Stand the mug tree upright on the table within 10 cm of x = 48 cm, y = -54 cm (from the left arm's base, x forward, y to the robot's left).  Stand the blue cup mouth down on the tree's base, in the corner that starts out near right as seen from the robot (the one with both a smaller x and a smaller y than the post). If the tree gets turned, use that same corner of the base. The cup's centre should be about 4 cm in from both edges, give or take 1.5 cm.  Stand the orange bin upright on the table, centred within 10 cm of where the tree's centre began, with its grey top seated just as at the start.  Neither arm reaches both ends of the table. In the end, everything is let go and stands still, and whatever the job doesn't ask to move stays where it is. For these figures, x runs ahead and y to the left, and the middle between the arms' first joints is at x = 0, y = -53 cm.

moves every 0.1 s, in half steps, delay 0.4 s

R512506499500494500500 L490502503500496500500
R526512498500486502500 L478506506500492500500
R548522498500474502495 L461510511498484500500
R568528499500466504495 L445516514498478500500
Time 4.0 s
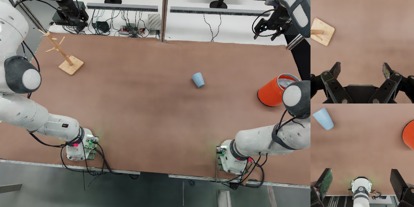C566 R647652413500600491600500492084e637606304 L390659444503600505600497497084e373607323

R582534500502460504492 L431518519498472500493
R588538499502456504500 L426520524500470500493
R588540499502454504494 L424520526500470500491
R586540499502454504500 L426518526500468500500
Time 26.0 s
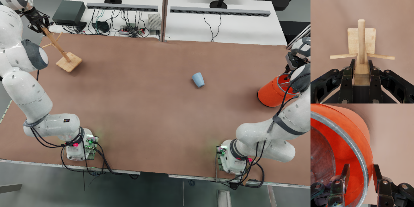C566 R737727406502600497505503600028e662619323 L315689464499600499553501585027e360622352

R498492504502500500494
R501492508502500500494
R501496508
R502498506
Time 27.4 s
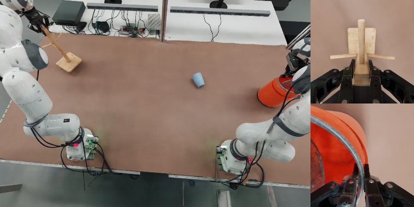C566 R735726407500600502504498600006e661618321 L315689464499600499553501585027e360622352

R502494496494500500494
R502496496494500500494
R502496496494500500494
R502496496494500500494
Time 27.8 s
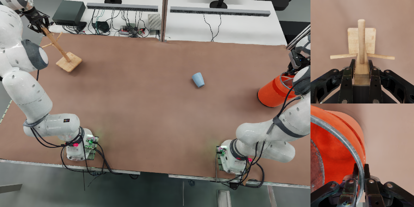C566 R735721407500600503504497600006e660616319 L315688464499600499553501585027e360622352

R504496498
R506498500
R506500500
R508504499
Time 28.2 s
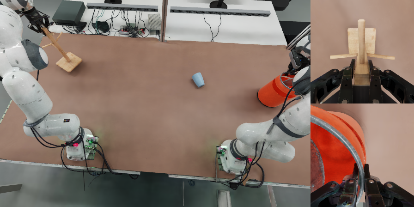C566 R735720407499600502504498600006e660616319 L315688464499600499553501585027e360622352

R508506499
R506506502
R506506502
R504504502
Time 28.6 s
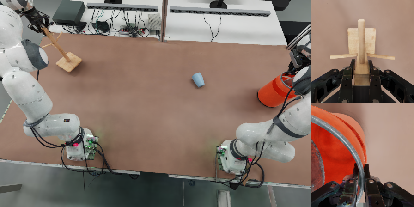C566 R735719406499600501504499600006e660616319 L315688464499600499553501585027e360622352

hold
hold
hold
hold
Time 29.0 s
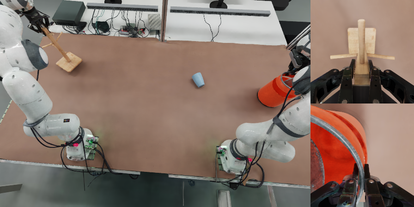C566 R735720406499600500503500600006e660617320 L315688464499600499553501585027e360622352

hold
hold
R498504500504500500494
R498510502510500499494
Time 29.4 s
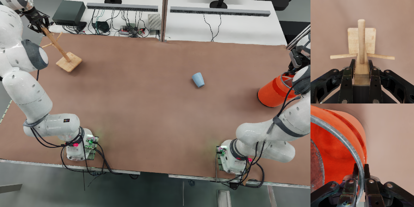C566 R736720407500600500504500600006e661617320 L315688464499600499553501585027e360622352

R498516502514500501494
R498522502520500500494
R492522501520500502494
R490520499520498502494
R488514497520498504494
R486506495518496505494
R483500493514496505494
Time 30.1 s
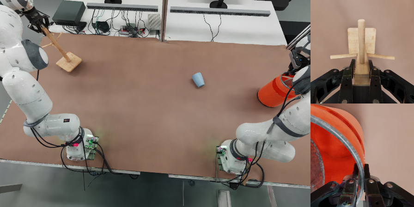C566 R737722408501600503505497600006e661617320 L315688464499600499553501585027e360622352

R483496491512496503494
R481492493512496503494
R481492493512496503494
R481492493510496503494
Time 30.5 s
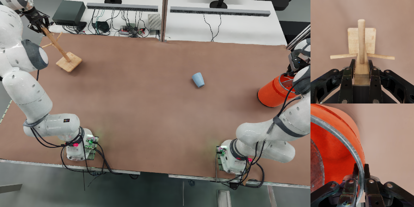C566 R738725408501600508506492600006e661617320 L315688464499600499553501585027e360622352

R481494489508498503494
R483500489504498504494
R487504493
R494506496
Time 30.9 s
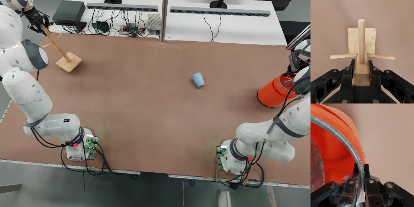C566 R738724409501599510505490599006e661617319 L315688464499600499553501585027e360622352

R500506502
R502504504
R504502506
R504502506
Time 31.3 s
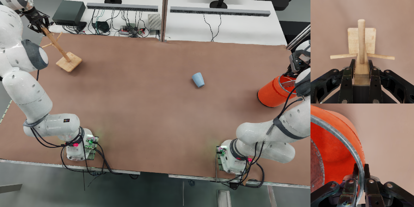C566 R736723407500599513504487599006e659615316 L315688464499600499553501585027e360622352

R504502504
R504502504
R504502504
R504502504
R504502504
R504502504
R509508507
R511512509
R513518509
R513520509
R509520507
R507518508
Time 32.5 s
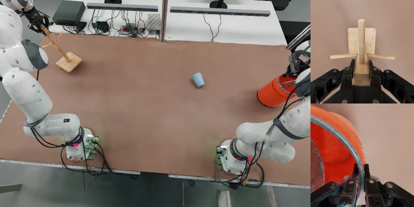C566 R735724407500599513504487599006e660615316 L315688464499600499553501585027e360622352

R504512506
R504506506
R503502508
R499502508
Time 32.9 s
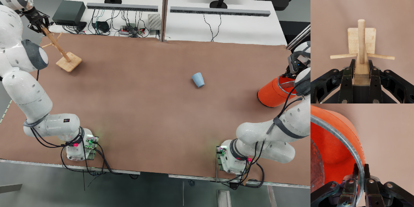C566 R736727407500599513505487599006e660616317 L315688464499600499553501585027e360622352

R496502506
R494502504
R498502500
R500502496
R504502496
R508502495
R510502497
R510502501
R509502507
R507502511
R503502512
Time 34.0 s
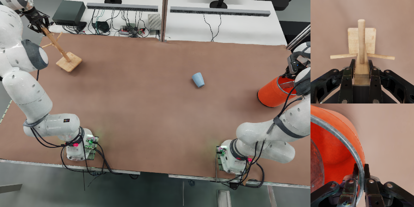C566 R736728407500599513505487599006e661616318 L315688464499600499553501585027e360622352

R501502514
R497502512
R493502511
R494502506
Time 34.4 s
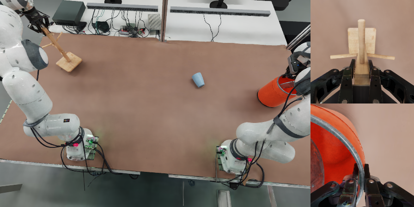C566 R737728407500599513505487599006e661616318 L315688464499600499553501585027e360622352

R494502502
R496502502
R500502502
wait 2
R498502502500500498516
R498502502500500498516
R498502502500500498516
R498502500498500498505
R500504498
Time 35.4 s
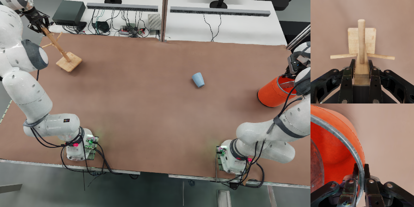C566 R737728408500599513505487599006e661616318 L315688464499600499553501585027e360622352

hold
hold
hold
hold
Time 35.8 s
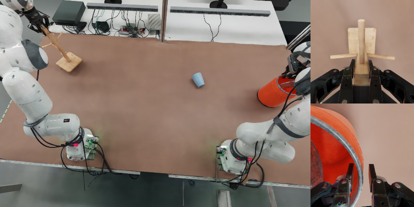C566 R737728408500599514504486599022e661616318 L315688464499600499553501585027e360622352

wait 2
R504500496492502499509
R502500496484506501509
R500498494472508502523
R502498496464512505515
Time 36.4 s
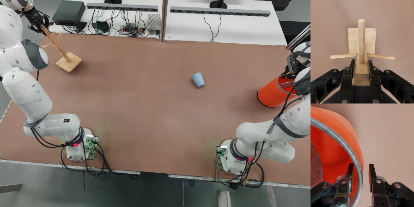C566 R736728408500599513504487599022e661616319 L315688464499600499553501585027e360622352

R504496500466510505521
R508498503470510504509
R510500503480506504507
R510500501488504501500
